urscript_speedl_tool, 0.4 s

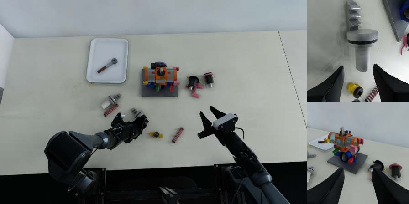R 217 786 243, -44 25 86, 89 1 45, 41. L -37 958 234, 47 74 48, 53 -67 52, 51. Camera 993, 1 94 34, 100 -1 0

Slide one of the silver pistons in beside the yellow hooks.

speedl(in_tool([0.000, 0.000, 0.000, 0.00, 0.00, 0.00]), a=5) # right
rq_move(148) # right
speedl(in_tool([-0.001, -0.001, 0.029, 0.00, 0.00, 0.00]), a=5) # left
rq_move(125) # left
